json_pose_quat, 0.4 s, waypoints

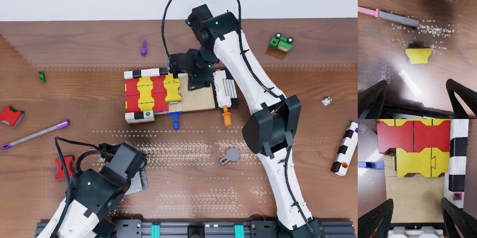R 445 12 105, -3 34 -94, 99 11 1, 63. L 148 194 92, 26 6 -96, 21 -98 0, 80. Camera 54 30 794, 35 2 -93, 0 -100 -2
{"right": {"position": [0.445, 0.012, 0.105], "rotation": [0.125, -0.658, -0.733, -0.118], "gripper": 0.063}, "left": {"position": [0.148, 0.194, 0.092], "rotation": [0.016, -0.985, -0.107, -0.132], "gripper": 0.080}}

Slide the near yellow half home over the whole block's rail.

{"right": {"position": [0.444, 0.016, 0.106], "rotation": [0.130, -0.658, -0.732, -0.120], "gripper": 0.062}, "left": {"position": [0.147, 0.195, 0.076], "rotation": [0.018, -0.986, -0.107, -0.131]}}
